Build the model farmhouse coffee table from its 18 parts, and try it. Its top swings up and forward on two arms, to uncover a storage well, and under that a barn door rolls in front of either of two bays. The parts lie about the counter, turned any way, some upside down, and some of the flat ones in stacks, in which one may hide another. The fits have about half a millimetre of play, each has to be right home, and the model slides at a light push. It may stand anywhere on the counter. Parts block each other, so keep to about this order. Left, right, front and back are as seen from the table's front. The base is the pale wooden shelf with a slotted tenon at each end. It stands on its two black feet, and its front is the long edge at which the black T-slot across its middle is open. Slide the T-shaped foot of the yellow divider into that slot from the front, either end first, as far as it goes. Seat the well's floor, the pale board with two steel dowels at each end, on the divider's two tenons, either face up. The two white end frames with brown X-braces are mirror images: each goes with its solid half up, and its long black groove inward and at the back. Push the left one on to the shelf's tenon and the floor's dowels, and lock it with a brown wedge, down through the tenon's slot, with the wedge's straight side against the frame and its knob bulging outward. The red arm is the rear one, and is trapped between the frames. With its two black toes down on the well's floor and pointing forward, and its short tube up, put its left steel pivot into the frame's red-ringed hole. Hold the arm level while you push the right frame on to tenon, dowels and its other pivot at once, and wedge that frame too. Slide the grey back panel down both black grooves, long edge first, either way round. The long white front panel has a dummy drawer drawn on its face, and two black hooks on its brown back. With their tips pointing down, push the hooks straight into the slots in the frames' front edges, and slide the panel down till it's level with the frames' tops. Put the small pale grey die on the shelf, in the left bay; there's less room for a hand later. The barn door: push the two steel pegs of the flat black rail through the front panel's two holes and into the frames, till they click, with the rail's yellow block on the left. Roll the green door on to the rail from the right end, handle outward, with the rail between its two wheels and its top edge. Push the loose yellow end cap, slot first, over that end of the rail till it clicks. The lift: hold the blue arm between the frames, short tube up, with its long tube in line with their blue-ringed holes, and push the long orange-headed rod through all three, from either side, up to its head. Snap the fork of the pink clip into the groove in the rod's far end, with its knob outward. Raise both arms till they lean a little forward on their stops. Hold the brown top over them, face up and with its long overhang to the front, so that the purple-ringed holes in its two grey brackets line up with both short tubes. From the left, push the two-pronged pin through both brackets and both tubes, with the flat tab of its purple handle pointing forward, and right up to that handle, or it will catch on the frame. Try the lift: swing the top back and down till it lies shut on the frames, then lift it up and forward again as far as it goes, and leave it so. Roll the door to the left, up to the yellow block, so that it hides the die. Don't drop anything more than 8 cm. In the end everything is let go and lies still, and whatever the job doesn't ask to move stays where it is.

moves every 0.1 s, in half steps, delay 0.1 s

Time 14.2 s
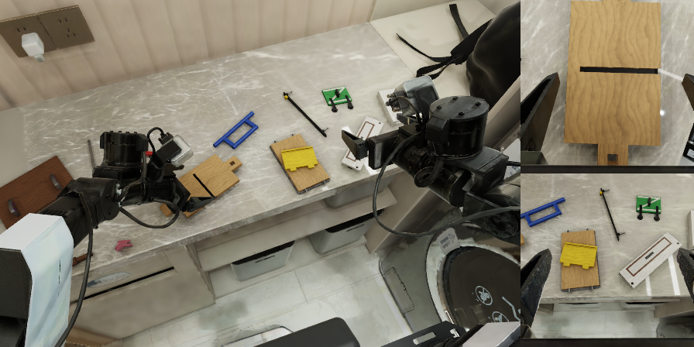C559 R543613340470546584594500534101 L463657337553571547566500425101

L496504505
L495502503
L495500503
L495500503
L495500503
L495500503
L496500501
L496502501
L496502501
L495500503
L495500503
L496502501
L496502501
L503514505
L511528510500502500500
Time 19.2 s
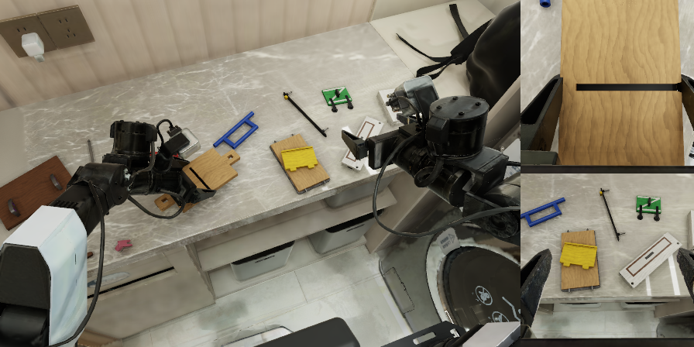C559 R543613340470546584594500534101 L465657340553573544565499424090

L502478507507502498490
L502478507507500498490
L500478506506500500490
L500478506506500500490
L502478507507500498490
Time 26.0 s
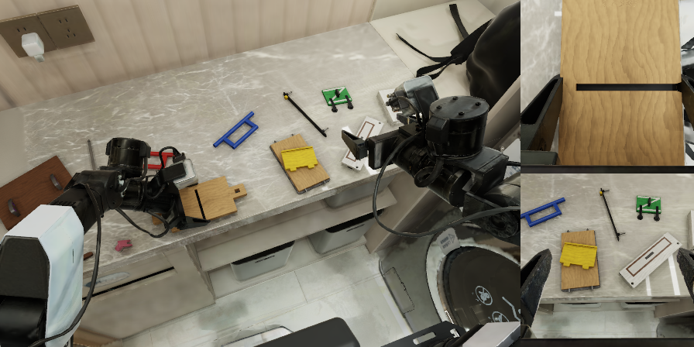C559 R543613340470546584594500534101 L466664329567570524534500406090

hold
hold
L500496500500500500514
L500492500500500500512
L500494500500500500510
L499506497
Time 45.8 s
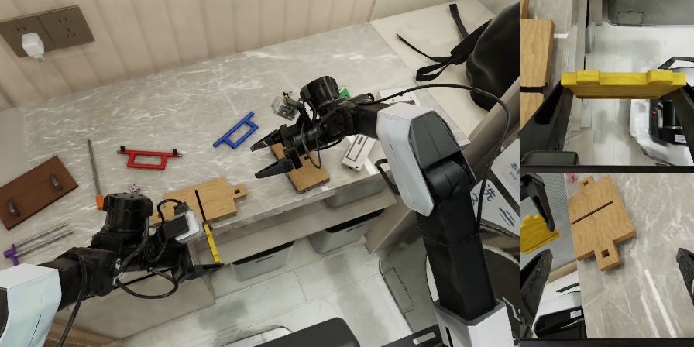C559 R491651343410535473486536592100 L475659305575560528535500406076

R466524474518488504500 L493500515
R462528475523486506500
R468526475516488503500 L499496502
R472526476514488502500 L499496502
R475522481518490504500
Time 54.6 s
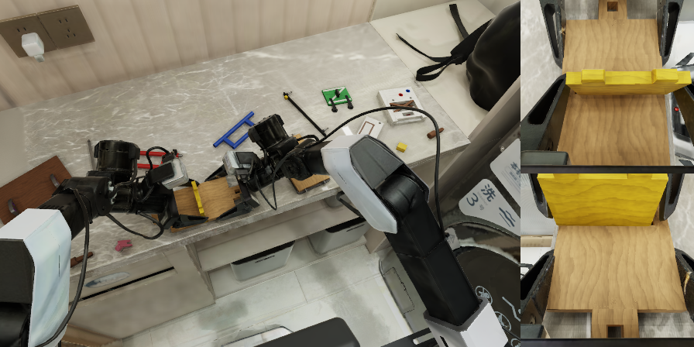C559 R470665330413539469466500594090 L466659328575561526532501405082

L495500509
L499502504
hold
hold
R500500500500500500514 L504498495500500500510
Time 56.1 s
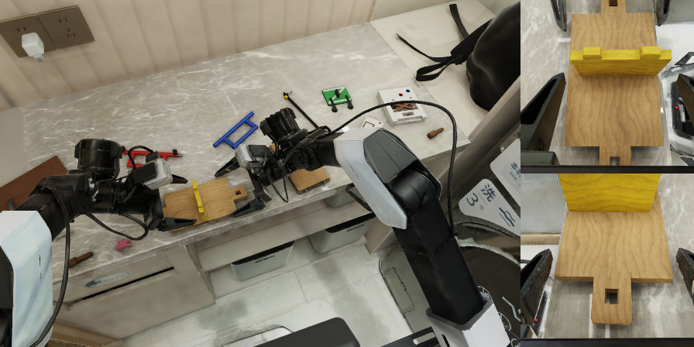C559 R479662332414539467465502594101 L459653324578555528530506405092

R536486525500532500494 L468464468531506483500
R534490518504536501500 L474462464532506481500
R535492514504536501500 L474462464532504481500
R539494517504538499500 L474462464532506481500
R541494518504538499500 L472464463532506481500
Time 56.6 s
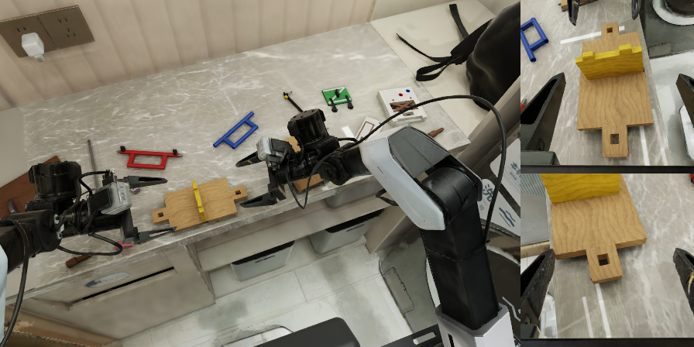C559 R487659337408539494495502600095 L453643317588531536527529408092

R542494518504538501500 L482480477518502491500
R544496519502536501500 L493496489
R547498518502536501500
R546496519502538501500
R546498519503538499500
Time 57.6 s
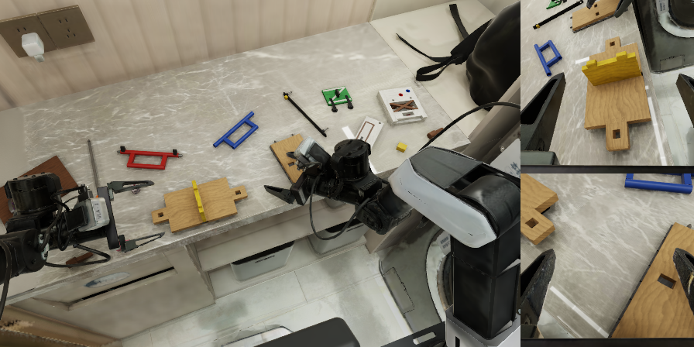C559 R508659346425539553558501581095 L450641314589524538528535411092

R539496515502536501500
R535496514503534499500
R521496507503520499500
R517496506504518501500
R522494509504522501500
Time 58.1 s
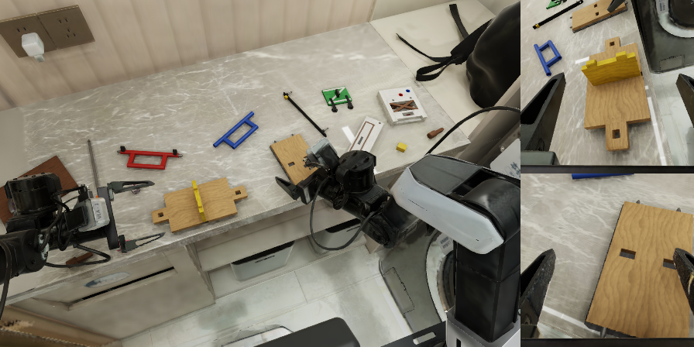C559 R515659349441539571577501564095 L450641314589524538528535411092

R521498507502520501500
R513498506502514501500
R511496506502514501500
R513494506502516501500
R515496507502518501500
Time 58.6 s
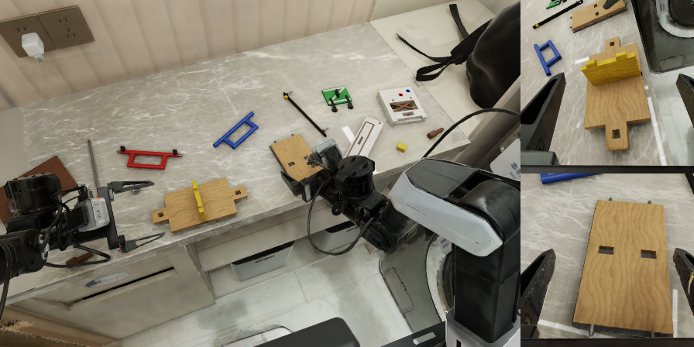C559 R519660351452539579586500552095 L450641314589524538528535411092

R516496508502518501500
R509496503502510501500
R504496501
R501494503
R501494503
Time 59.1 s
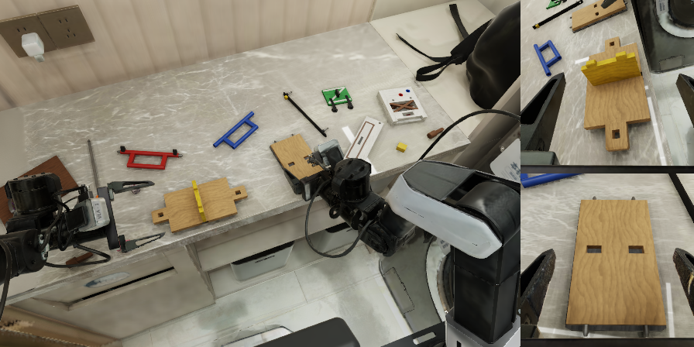C559 R521660351458539582589500545095 L450641314589524538528535411092

R501496503
R503496503
R503494503
R503494503
R503496503
R503496503
R503494503
R503494503
R503494503
R501494503
R500508513
R498522525
R497530528
R499528527501504498500
R499514521
R499508516
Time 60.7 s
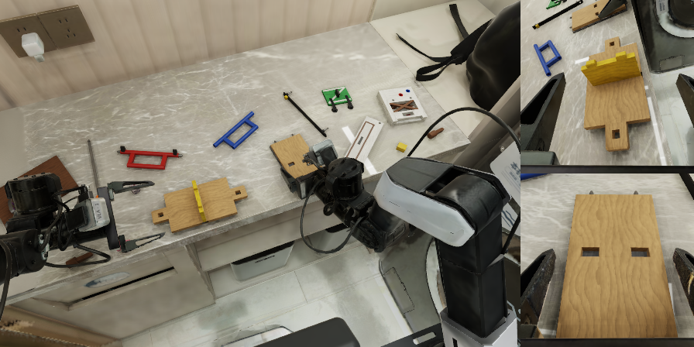C559 R519666355459540582589501545095 L450641314589524538528535411092

R502502513
R503500509
R504496506
R504496506
R504496506502502501460
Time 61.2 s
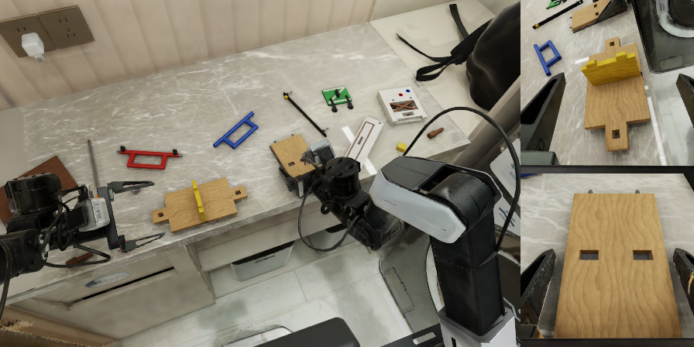C559 R519666356459539582589501545095 L450641314589524538528535411092

R504496506502502501460
R504496506502502501460
R504496506502502501460
R504496506502502501460
R504496506502502501460
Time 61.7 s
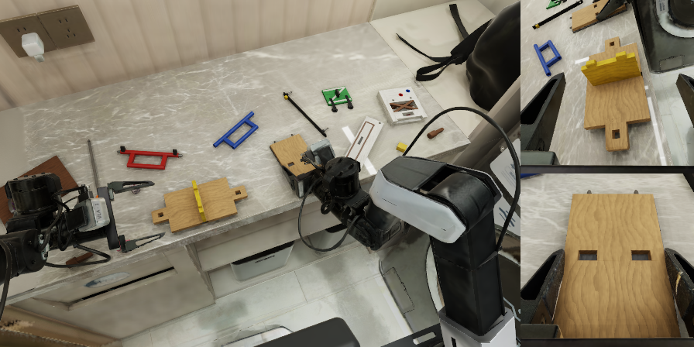C559 R519666356459539582589501545080 L450641314589524538528535411092

R504488506
R505480504
R500464500
R496448499
R496440501
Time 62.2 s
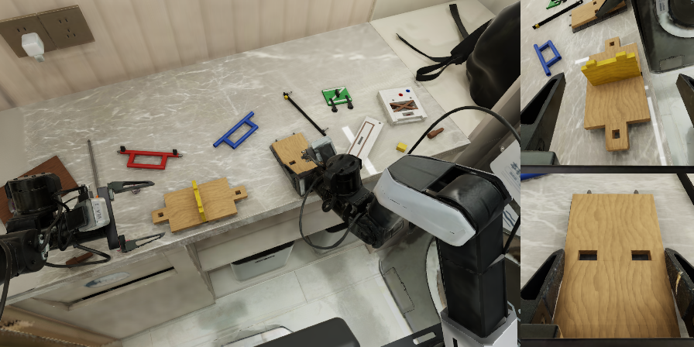C559 R520662357460540582590500544080 L450641314589524538528535411092

R496442501
R497462501
R497480501
R498494499
R498496499
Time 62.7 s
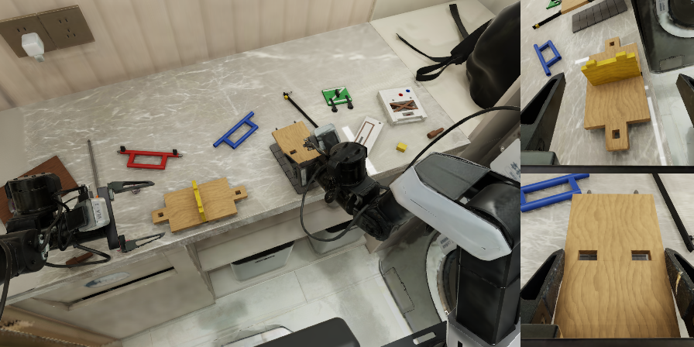C559 R519655357460539583590500544080 L450641314589524538528535411092

R498496499
R498496499
R498496499
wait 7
R497496484500484500490
R496492467500466500490
R490486459502462501490
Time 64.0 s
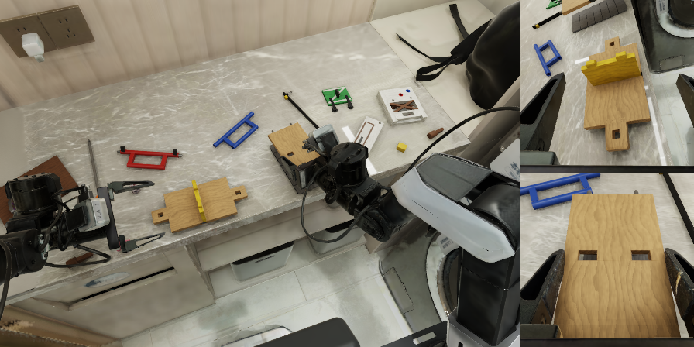C559 R517654353449539577583501555080 L450641314589524538528535411092

R484482459502466501490
R466480455500464500490
R457478452500462500490
R468486468502476501490
R463484471502476501490
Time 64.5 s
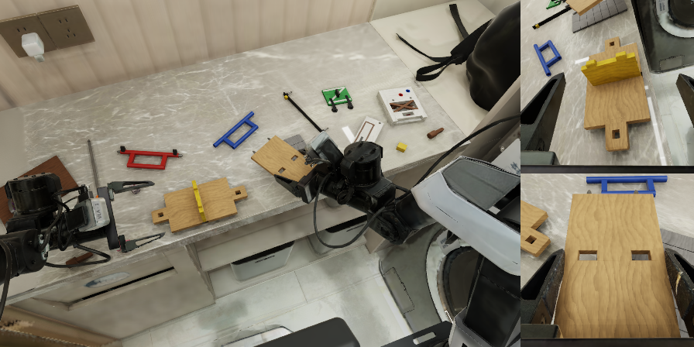C559 R509650342428538558564501577080 L450641314589524538528535411092

R451482463501468498490
R463482473502476501490
R460480474502476501490
R448484466500468500490
R456484475500476500490
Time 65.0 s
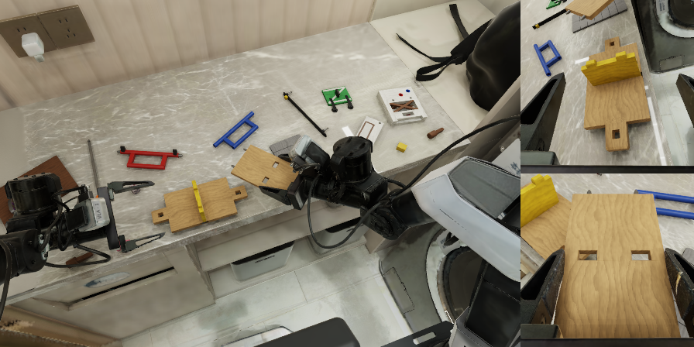C559 R498646334417539539543501590080 L450641314589524538528535411092

R454486479500476500490
R444488471500468500490
R452490478500474500490
R451492482500474500490
R440490476500466500490
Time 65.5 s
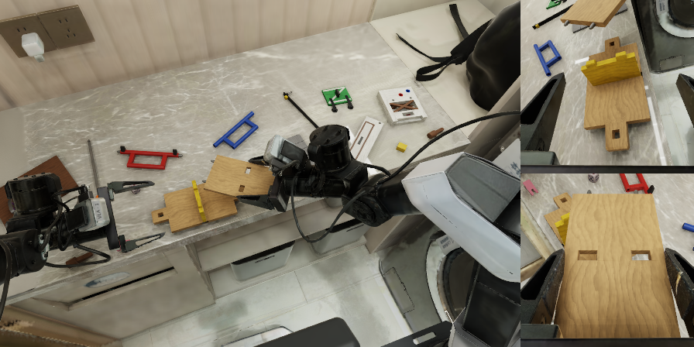C559 R487642329410538520521500598080 L450641314589524538528535411092

R455494483500476500490
R457496490500476500490
R446500486500466500490
R437502492500462500490
R444508496500464500490
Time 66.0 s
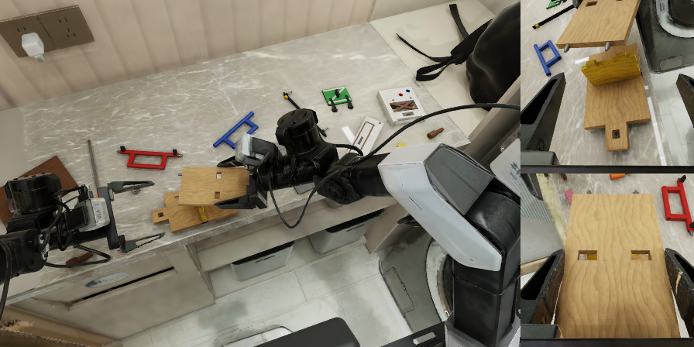C559 R474640324408538493492500600080 L450641314589524538528535411092

R465506503500478500490
R475510511498480499490
R479512512498476499490
R479514518500480500490
R488516517500488500490
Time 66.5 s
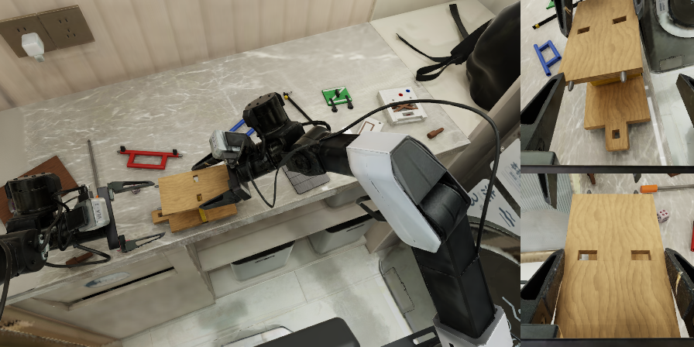C559 R466642325412538473471500596080 L450641314589524538528535411092

R494514511
R498516506
R501516504
R501518504500496500490
R501522504
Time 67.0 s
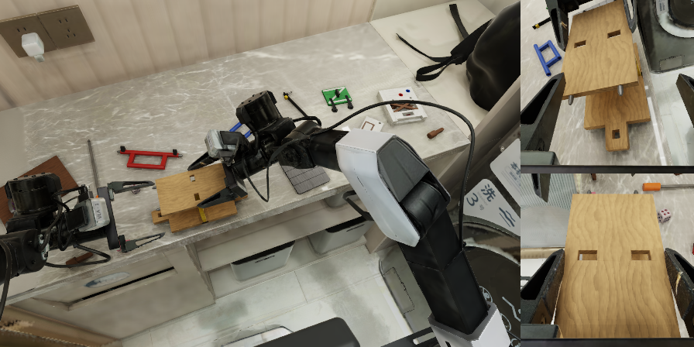C559 R465644326412538471468499595080 L450641314589524538528535411092

R500520506
R501510504
R503506505
R503502503
R503504503
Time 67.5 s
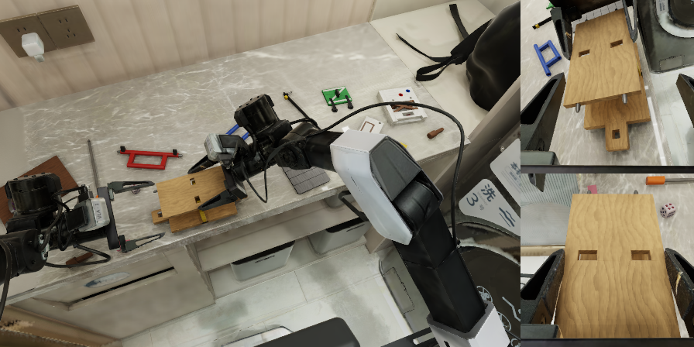C559 R465647326413539470467500595080 L450641314589524538528535411092

R503504503
R503502503
R503502503
R503502503
R503504503
R503504503
R503504503
R503502503
R503502503
R503508503
R503512503
R503516503
R503518503
R503518503
R503518503
R503520503
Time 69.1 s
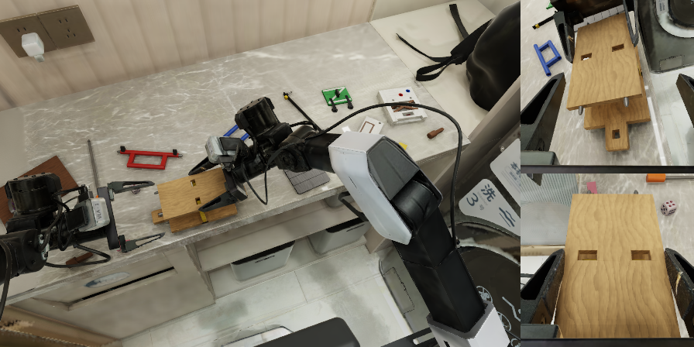C559 R465649326413539470467500595080 L450641314589524538528535411092

R503518503
R503514503
R503508503
R503506503
R503506503
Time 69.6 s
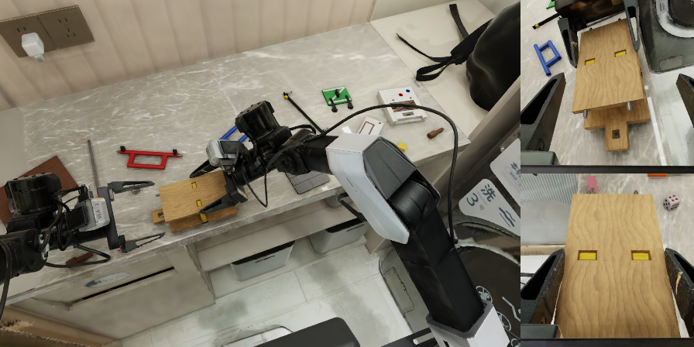C559 R465651326413539470467500595080 L450641314589524538528535411092

R503504503
R503504503
R501504503
R503506503
R503506503
R501504503
R503504503
R503504503
R503506503
R503508503
R503510503499498502490
R503508503
R503508505
R503508505
R503508503
R503508503
R503508505
R503506505
R503508503
R503508503
R503508505
R503506505
R503508503
R503508503
R500500500500500500514
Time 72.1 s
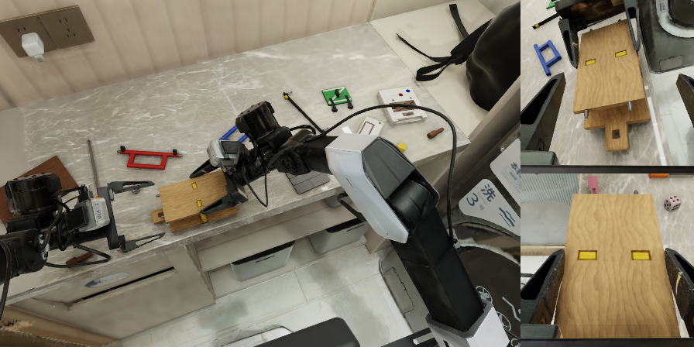C559 R465651326413538469466500594080 L450641314589524538528535411092

R496490494500500500513
R497494495498498499511
R499498497
hold
R503506499
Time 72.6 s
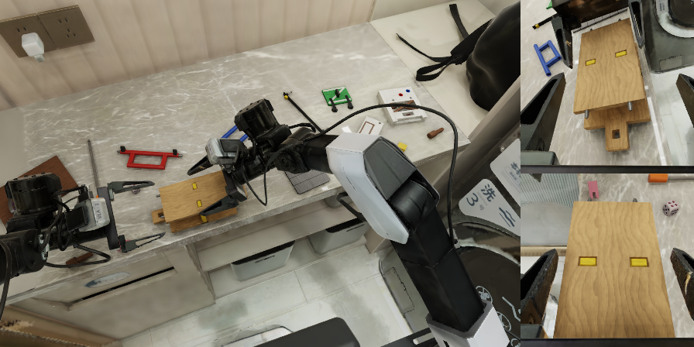C559 R464650326413537469466499594091 L450641314589524538528535411092

R527498509 L506498506485494493510
R550488521500502500500 L511494512470488488510
R556480529499518497500 L515492513468488487505
R549476529499530497500 L515490513468488487500
R551480523499534497510 L512490515470486488500
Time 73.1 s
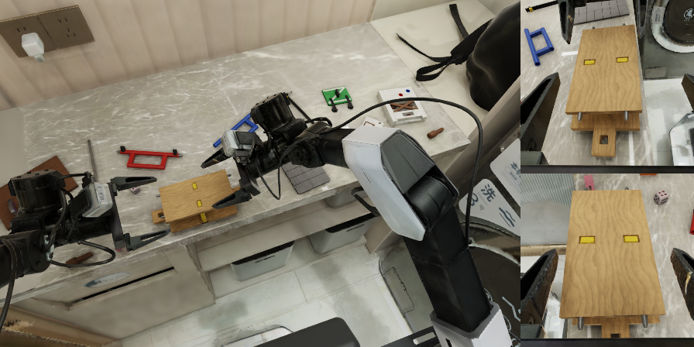C559 R473646330410538477476500597091 L452640317588525540539509408101

R561486524499536497510 L511486516473486487500
R572494532499536497505 L512488515475488487500
R573496533499532497500 L511492512476490490500
R561500526497524497500 L508494509481492494500
R560502528497524497500 L508492509482492492500
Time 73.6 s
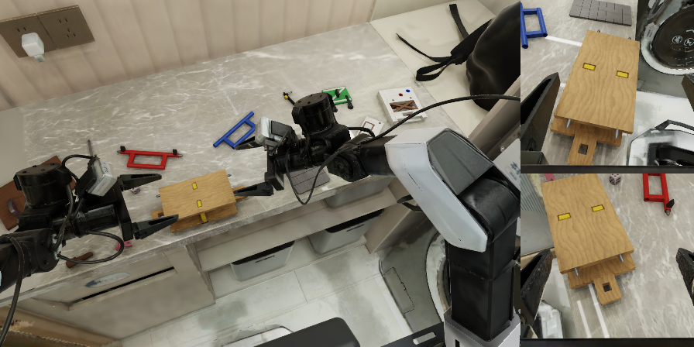C559 R487643337408539502503501600100 L455638320586527543548483414101

R565504532499524497500 L510492509478492491500
R573504535499526497500 L510494509480492491500
R573504535499526497500 L507496511480492491500
R573506533499524497500 L507498511477492492500
R571506534499522497500 L509498511477490492500
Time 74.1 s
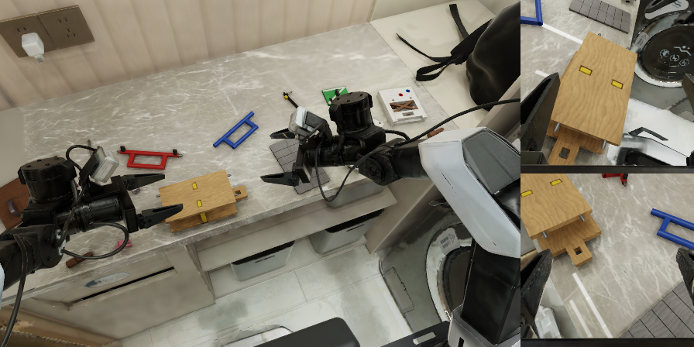C559 R503642345411541521524502597100 L456636322585529545553462424101

R573508535497522497500 L510496509478490491500
R573508535498522499500 L510496509480492491500
R573508535498522499500 L506494513480492491500
R573510535497522497500 L509494511480492491500
R573510535499522497500 L509496511478490491500
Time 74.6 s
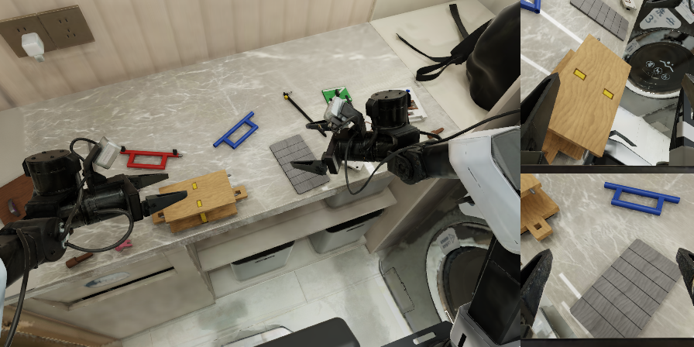C559 R520643353417542536541503591100 L458635324583530546555444438101

R573510533499522497500 L510496509478490491500
R573514533497522497500 L510496509479492493500
R571514534496522499500 L507496511477492492500
R571516534496522499500 L509496511478492491500
R573516535499522497500 L509496511478490491500
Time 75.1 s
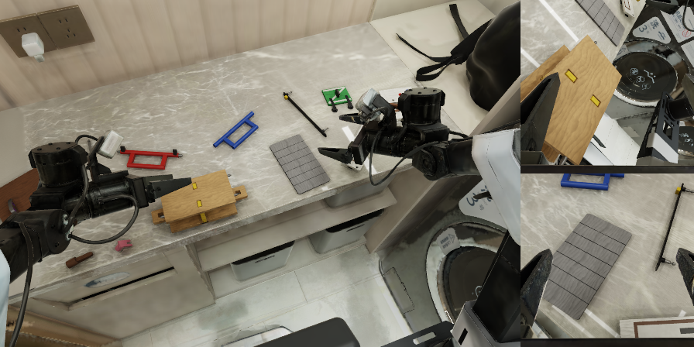C559 R537645361425544550557503582100 L460633326582533547554428456101

R575516535499522497500 L509498511478490491500
R573518533496522499500 L509496511480492491500
R573518533496522499500 L507496511478492491500
R573518535499524497500 L510498509477492492500
R573516535499524497500 L509498511477490492500
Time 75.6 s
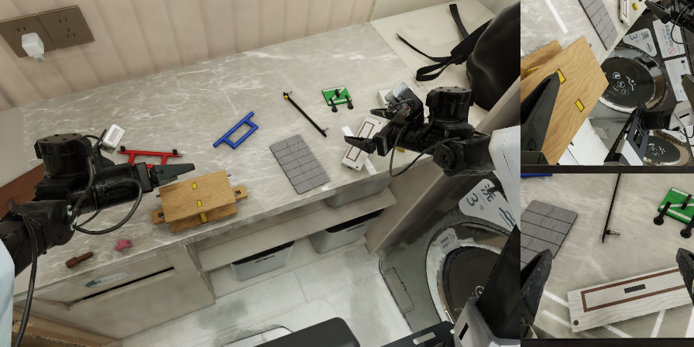C559 R554647369437546563571503570100 L462632328581536546550417476101

R572518532498524499500 L509496511478490491500
R573520535498524499500 L509496511480492491500
R572522532497524497500 L509496511480492491500
R572522532497526497500 L509496511478490491500
R572520532498528499500 L509496511476490490500
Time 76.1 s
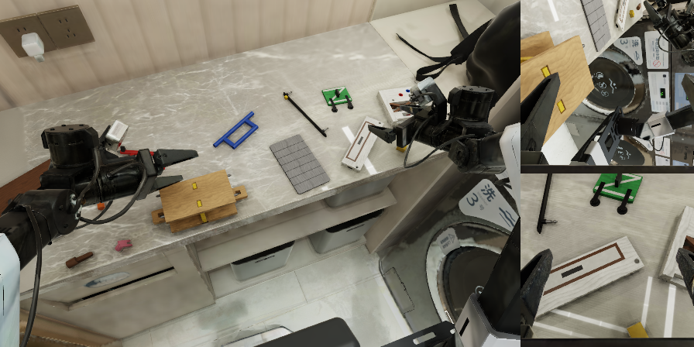C559 R571651377452548574585502553100 L464631331580538546544410498101

R566520530498526499500 L508498509477492492500
R555522524497524497500 L507498511479492493500
R546520519499522497500 L507498511482492492500
R537516516498518499500 L508498509485494493500
R530516512498514499500 L506500506487496496500
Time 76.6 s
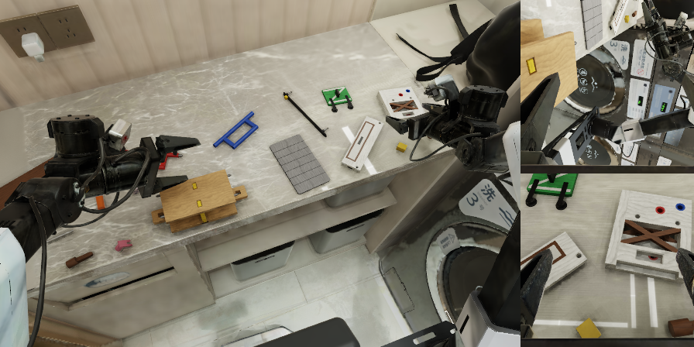C559 R583654383469549582594501535100 L466630333580540545536408518101

R523514508498510499500 L504500506491496497500
R519514506498512499500 L501502504
R519514506498514499500
R515516505498514499500
R513518504496514499500
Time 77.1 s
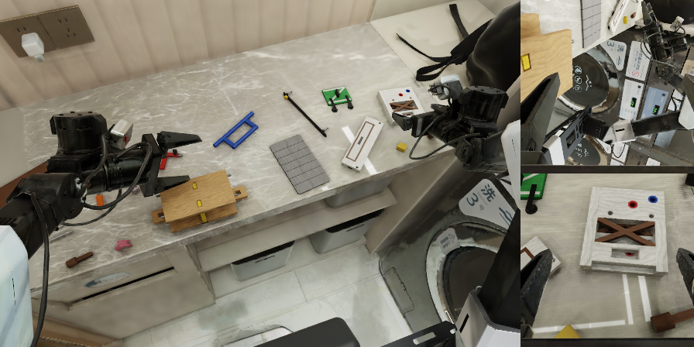C559 R588655386479549585597501524100 L466629333580541544535409522101

R509520503496512499500
R506516502498508499500
R502512501
R501510498
R499510497
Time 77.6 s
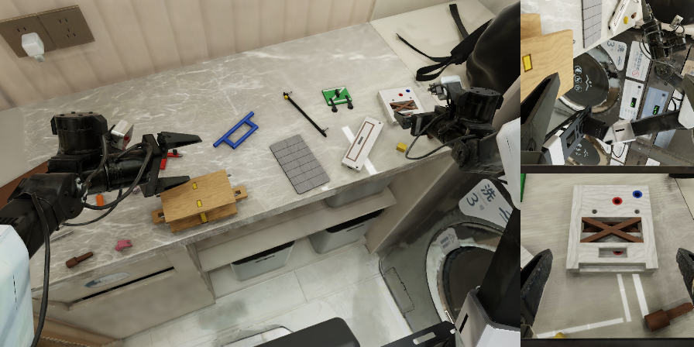C559 R590657386485549586598500517100 L466630333580541544535409522101

R501510498
R501510498
R501508498
R501508498
R501508498
R501508498
R501508498
R501508498
R500506500
R500504500
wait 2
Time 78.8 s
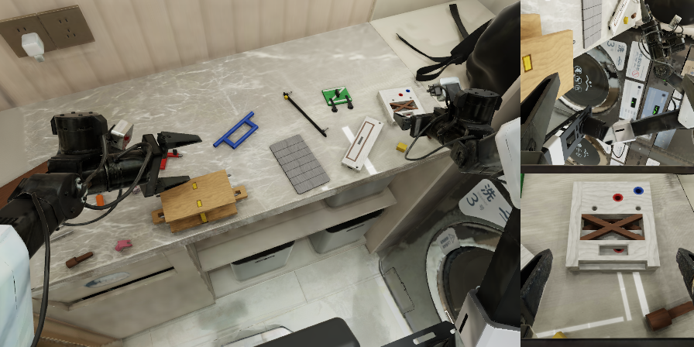C559 R590658386485550585598500517100 L466630333580541544535409522101

hold
R497514508
R496526518
R496534520
R496530520
R495522515
R496514511
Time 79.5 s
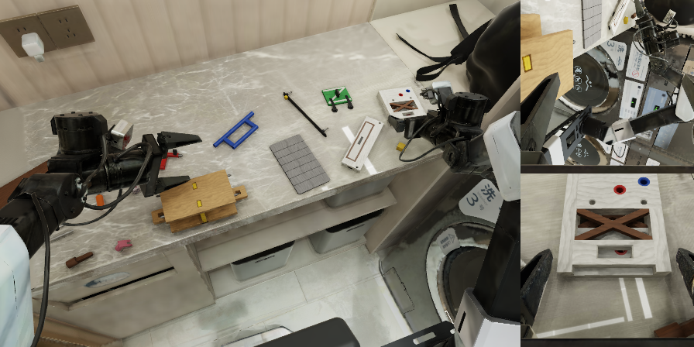C559 R589665390485551585598501517100 L466630333580541544535409522101

R497506508
R501500504
hold
hold
R499496502500500500460
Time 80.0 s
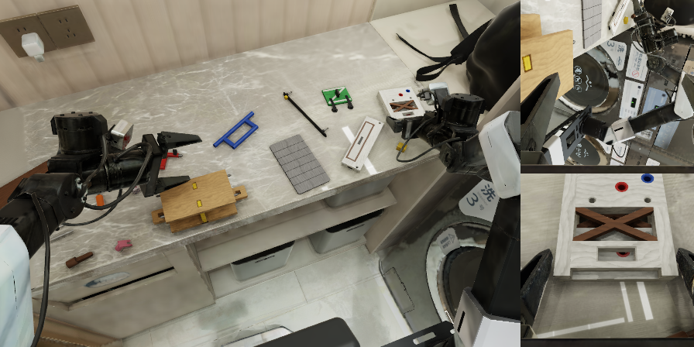C559 R589666391485551585598501517100 L466630333580541544535409522101

R499496502500500500460
R500498500502500501460
R500498500502500501460
R500498500500500500460
R500490500
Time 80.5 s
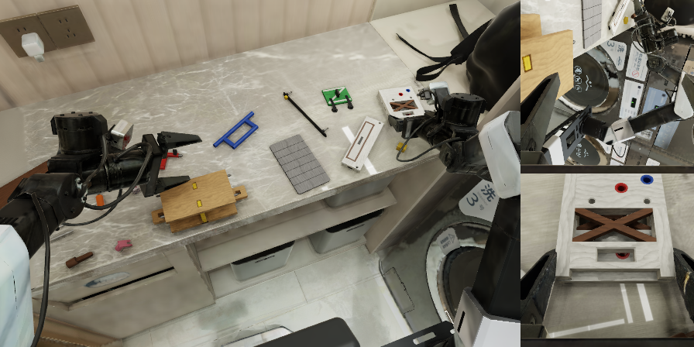C559 R589665391485550585598501517090 L466630333580541544535409522101

R500482500
R503466499
R506448500
R505438504
R505438504
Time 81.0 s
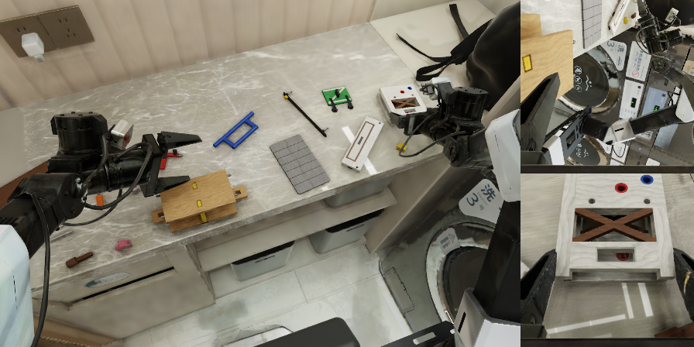C559 R589659391485552584599501517090 L466630333580541544535409522101

R504462501
R504482501
R504496499
R504496499
R504496501
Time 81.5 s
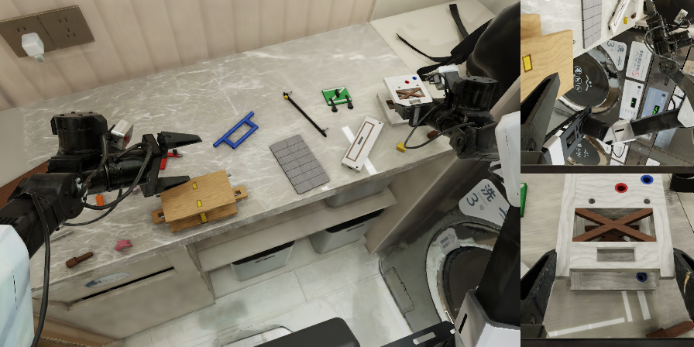C559 R589654391485551585599501517090 L466630333580541544535409522101

R502496501
R502496501
R502498501
R502498501
hold
R503496499
R503496499
hold
R478494489511494487490
R455490477519486475490
R433488467516484476490
R428486464514486482490
R435484466513488485490
R435484466511490485490
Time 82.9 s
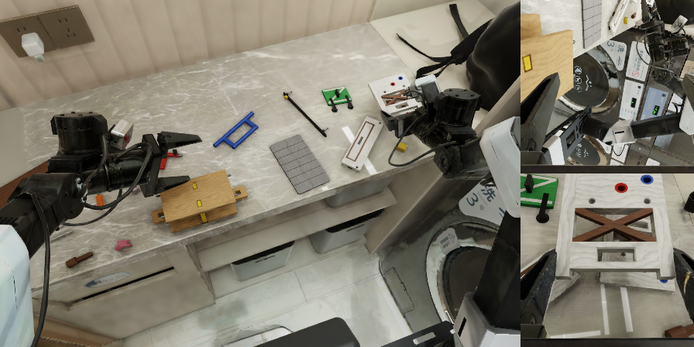C559 R576652384484542589595480526090 L466630333580541544535409522101

R433484465511492485490
R432484465513490487490
R432486465510490489490
R432486463510490489490
R432484465510490489490
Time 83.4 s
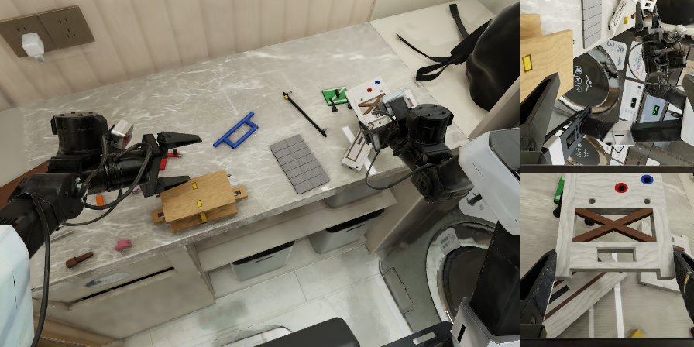C559 R561649376483536592589466530090 L466630333580541544535409522101

R433484465510492489490
R432484463510492489490
R432484463509490490490
R432484465509490490490
R432482465509492490490
